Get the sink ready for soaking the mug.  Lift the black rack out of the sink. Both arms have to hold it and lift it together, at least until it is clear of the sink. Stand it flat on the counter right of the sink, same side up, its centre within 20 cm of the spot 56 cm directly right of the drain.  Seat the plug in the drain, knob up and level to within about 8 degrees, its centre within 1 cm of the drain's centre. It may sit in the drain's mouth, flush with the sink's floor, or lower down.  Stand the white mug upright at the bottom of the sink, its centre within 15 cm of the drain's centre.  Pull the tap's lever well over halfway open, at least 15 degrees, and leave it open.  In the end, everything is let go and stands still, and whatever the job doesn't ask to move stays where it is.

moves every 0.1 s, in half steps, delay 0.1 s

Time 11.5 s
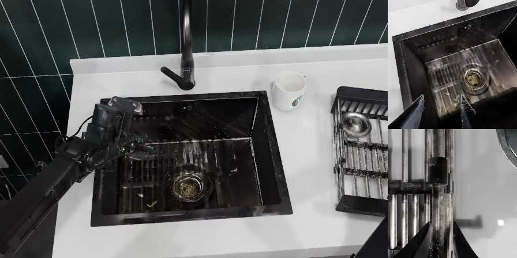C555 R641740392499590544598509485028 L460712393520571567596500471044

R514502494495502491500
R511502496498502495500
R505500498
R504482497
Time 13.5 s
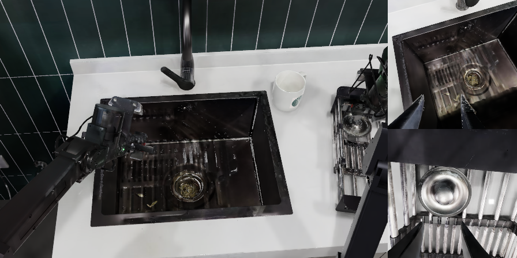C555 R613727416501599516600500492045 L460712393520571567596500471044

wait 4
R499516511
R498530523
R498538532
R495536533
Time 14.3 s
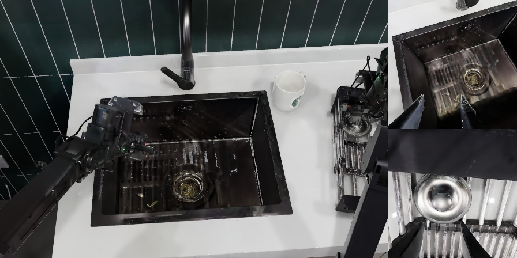C555 R613732418501599515600500491045 L460712393520571567596500471044

R498530523
R499526515
R498524508
R500524504
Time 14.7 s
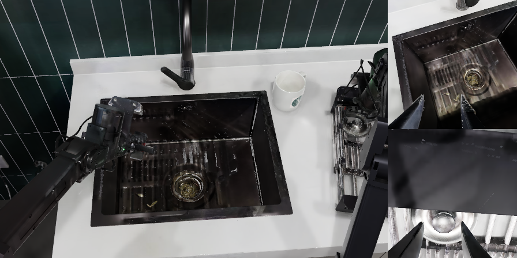C555 R613737422501599516600500491045 L460712393520571567596500471044

R499514502500500500460
R498502504502500501460
R499500502500500500469
R497500501500500500474
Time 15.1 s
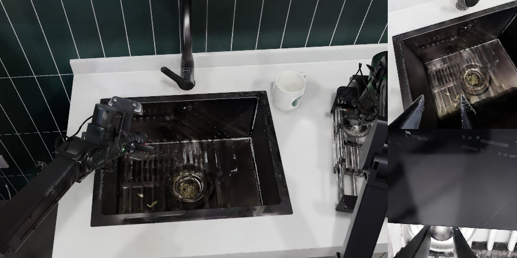C555 R613740422502599516600500491026 L460712393520571567596500471044

R496500503500500500475
R499500502500500500475
R500480491
R500460482
R503424466
R507396457
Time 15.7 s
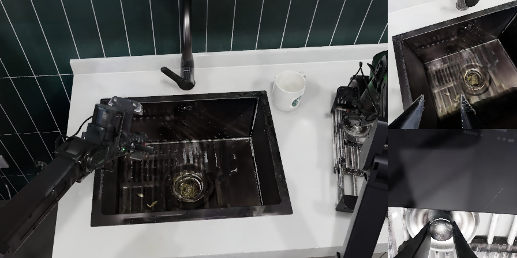C555 R613737420501599514600500490026 L460712393520571567596500471044

R478390449503496499490
R445400447500490500490
R397442466499484502490
R368482483499482502490
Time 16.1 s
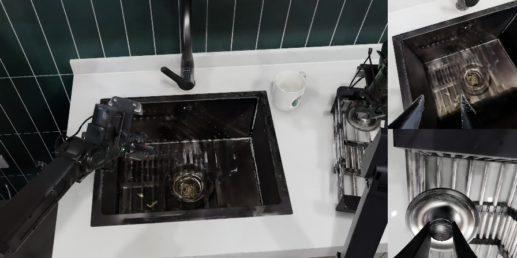C555 R607718412502599516600499494026 L460712393520571567596500471044

R357508493500482500490
R361510498503484499490
R368514494504486500490
R369524491504488500490
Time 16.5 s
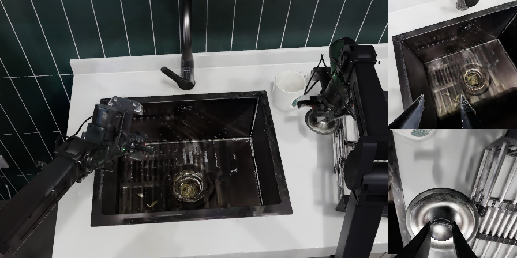C555 R579720410499599514600500507026 L460712393520571567596500471044

R373536483503488499490
R374544480504486500490
R380550478504486500490
R379552480504486500490
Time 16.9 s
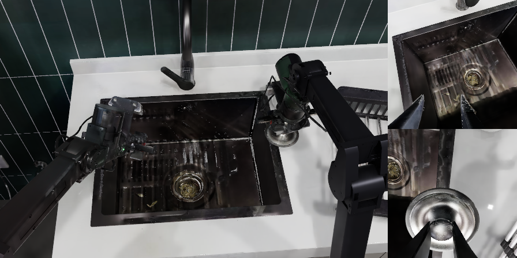C555 R554728405497599513598500518026 L460712393520571567596500471044

R382560483504488500490
R385572485504488500490
R396586490503488499490
R401592494504488500490
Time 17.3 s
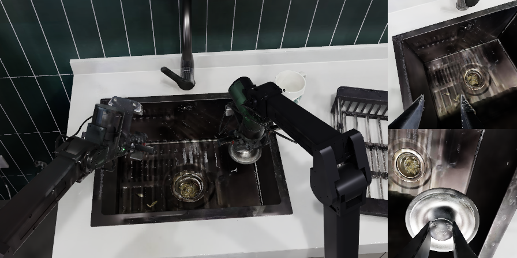C555 R531741401496599514596500529026 L460712393520571567596500471044

R407602500504488500490
R411604501504488500490
R414606503504488502490
R415602506504490502490
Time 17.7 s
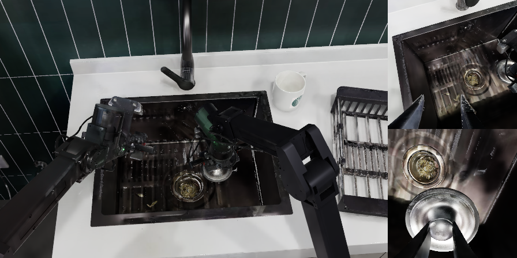C555 R514762399495599513593499537026 L460712393520571567596500471044

R429588508504492502490
R444578506504494502490
R466556506
R479540508
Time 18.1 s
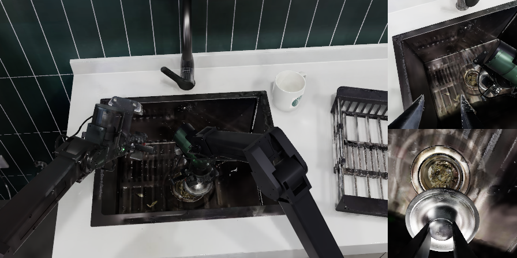C555 R502780398494599513591500542026 L460712393520571567596500471044

R489516508
R494502508
R497496505
R497496505
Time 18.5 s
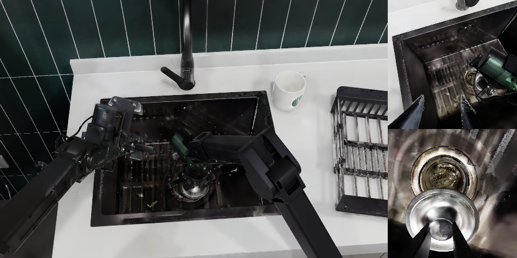C555 R500784398494599513591500542026 L460712393520571567596500471044

R498496504
R500496504
R498498504
R498496504
hold
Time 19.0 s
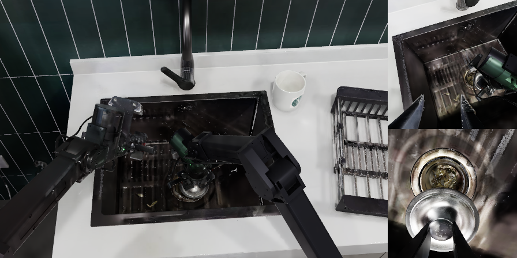C555 R500784399494599514591500542026 L460712393520571567596500471044

hold
hold
R496514509
R489528519
R486544529
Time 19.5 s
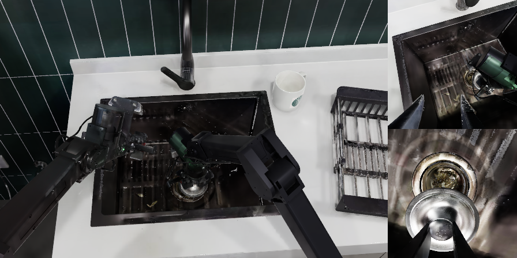C555 R499784400494599515591500542026 L460712393520571567596500471044

R486550533
R491542524
R498534513
R500528504
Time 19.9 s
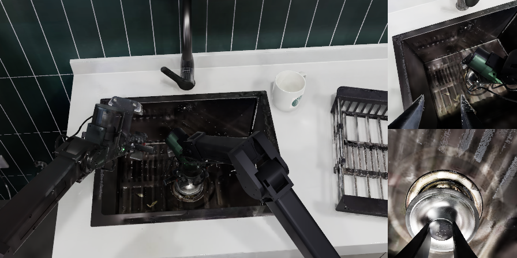C555 R496793406494599515591500542026 L460712393520571567596500471044

R501526503
R501526503
R501524503
R502524501
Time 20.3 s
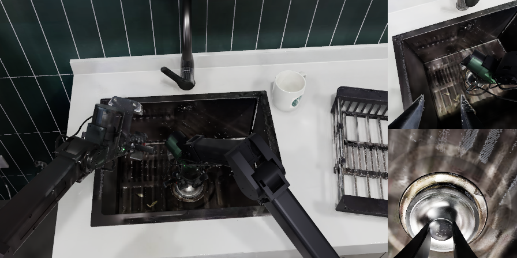C555 R496797406494599514591499542026 L460712393520571567596500471044

R502522501
R502516501
R504510497
R504510497
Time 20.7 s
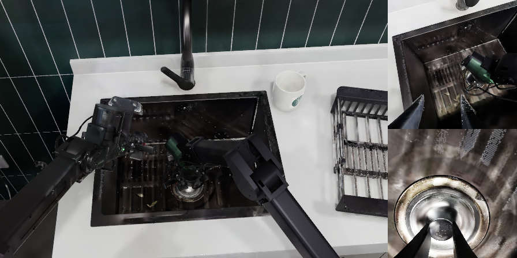C555 R496799407494599515591499542026 L460712393520571567596500471044

R502510496
R504510497
R504510497
R502510496
R502508496
R504508497500500500514
R502510496500500500513
R504510497498500499511
R507508495
R507508495
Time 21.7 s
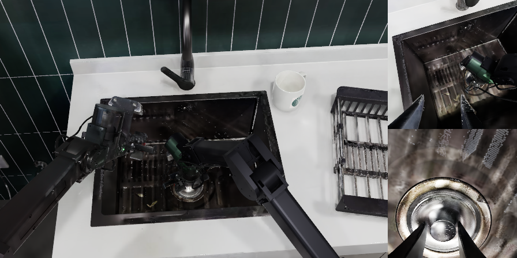C555 R495799407493599515591500542038 L460712393520571567596500471044

R506508496
R507508495
R507486495
R507464495
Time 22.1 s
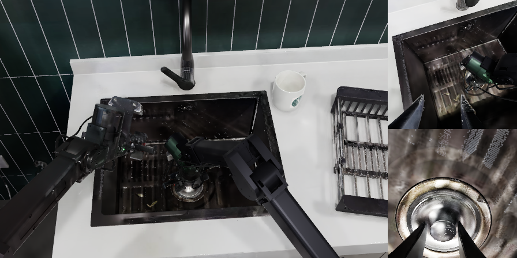C555 R495799407493599515591500542038 L461712393520571567596500471044

R512428494501500498500
R509392504
R526370510513502506500
R549368508517504506500
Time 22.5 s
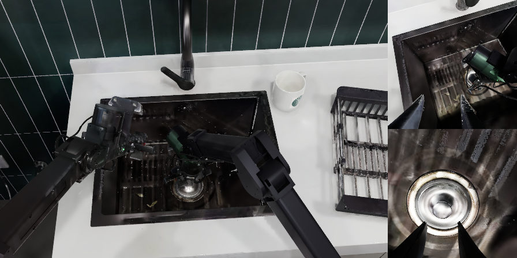C555 R497787406493599515591500542038 L461712393520571567596500471044

R565368513521504508500
R565368518524504509500
R566370519523504509500
R566372519523504509500
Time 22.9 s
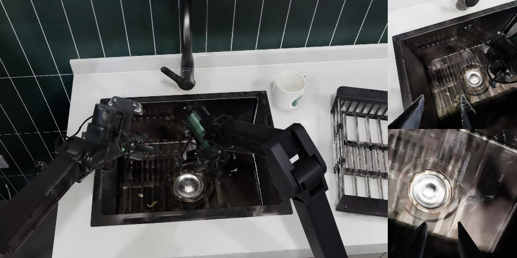C555 R509763408489596527592499539038 L461712393520571567596500471044

R573378528521502508500
R578384537519502507500
R581398552513502506500
R581406559509502504500
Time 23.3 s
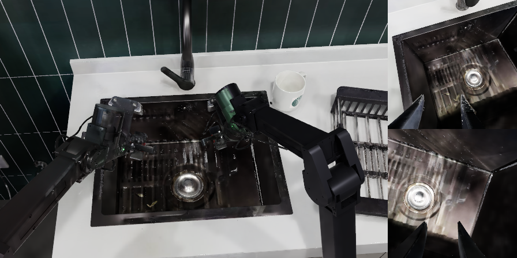C555 R523742415486591539593499536038 L461712393520571567596500471044

R580412569509502504500
R580416574507502503500
R583430573505500503500
R588446567501500503500
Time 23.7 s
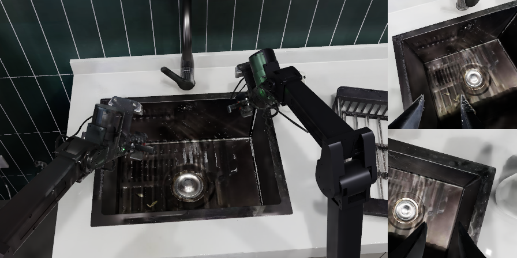C555 R540725430486588546595499532038 L461712393520571567596500471044

R583464549
R575478534
R551490518
R534494512
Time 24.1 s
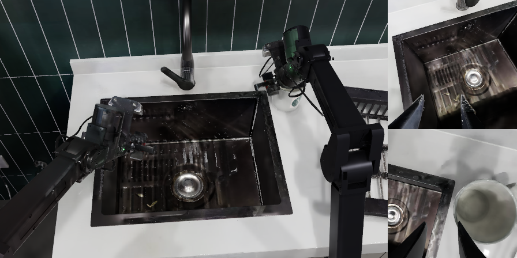C555 R557720440486588546595499530038 L461712393520571567596500471044

R512492503
R500492500
R494492499
R494492499
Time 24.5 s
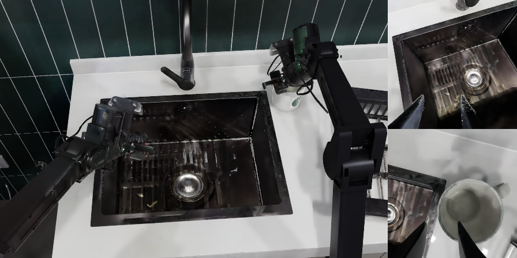C555 R560720441486588545595500531038 L461712393520571567596500471044

R494492499
R494492499
R496492500
R498492499
R498494499
R500496500
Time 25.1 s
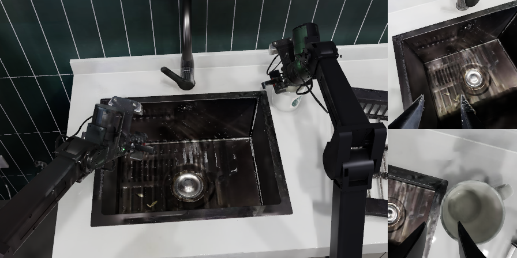C555 R560720441485588545595500532038 L461712393520571567596500471044

R500496500
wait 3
R494512513
R487528527
R485550531
R490566526
R498558519
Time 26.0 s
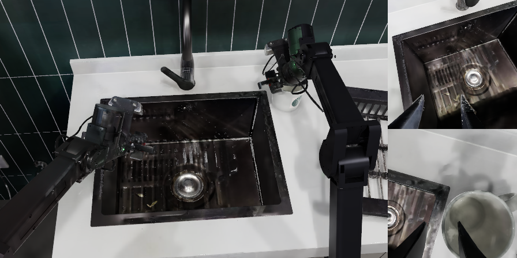C555 R557724444484588545594500533038 L461712393520571567596500471044

R499550515
R499530511503502499462
R501518507503502499462
R501510503500502500476
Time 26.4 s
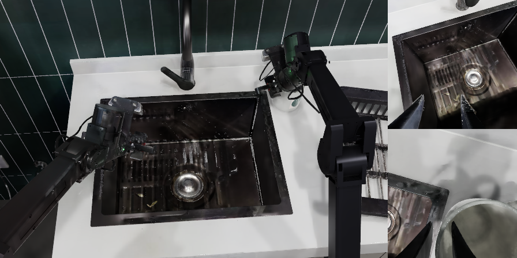C555 R557731447484587546594500533017 L461712393520571567596500471044

R499510497497502501491
R499510497497502501491
R499510497497502501491
R499508497
R499508497
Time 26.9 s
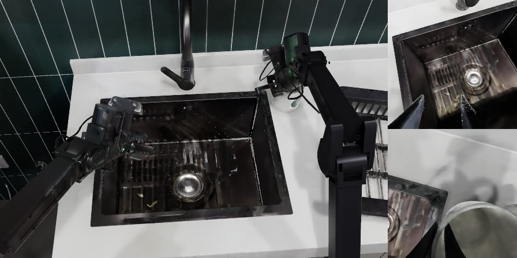C555 R557731447484587547595499532010 L461712393520571567596500471044

R499508497
R499508497
R499508497
R499508497
R499508497
R499508497
R497486496
R495464493
R467458467
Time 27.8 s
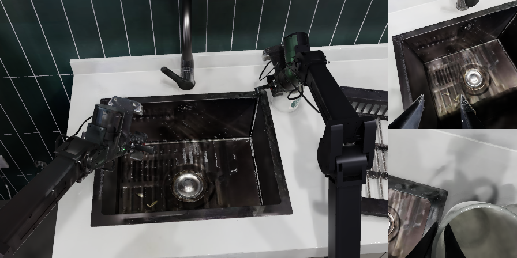C555 R557731446485588545595500532010 L461712393520571567596500471044

R445454449
R417454429510498498491
R401458424511498501491
R402466422513502500491
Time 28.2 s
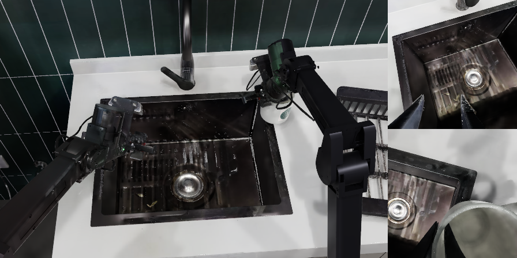C555 R544729432483590540594503533010 L461712393520571567596500471044

R411466426514504498491
R417486432514506498491 L504496515497496492500
R418506436515506501491 L507492528497494483500
R443554462513506500491 L512488548496490471500
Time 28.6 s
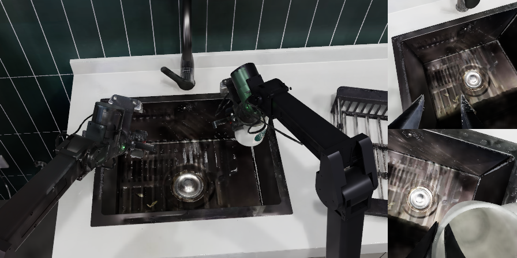C555 R526730413484590540594502534010 L461711395521571567596497472044

R466584488515506501491 L518484564496488462500
R484602510516506499491 L525476583495484451500
R485608517516506499491 L527474593496482445500
R480608519515504501491 L527472595495482440500
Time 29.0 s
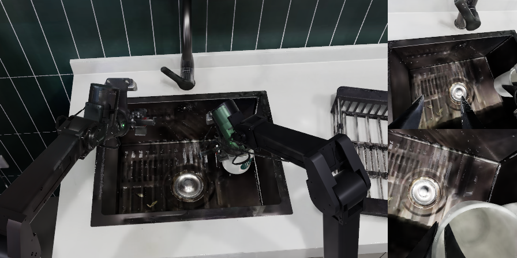C555 R519751405485591540594501533010 L463709408532567567595473481044

R478608518517502502491 L529472596494482439500
R482592520517502502491 L535476599494484444500
R483578521515502501491 L539484603494484448500
R487550527515504501491 L543506587497490465500
